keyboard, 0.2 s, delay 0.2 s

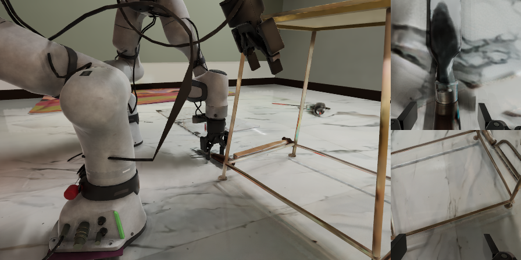R 156 36 528, 46 88 13, 23 3 -97, 88. L 83 415 909, 0 100 0, 81 0 58, 73. Camera 431, 0 31 95, 100 0 0

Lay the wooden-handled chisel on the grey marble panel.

L> x4
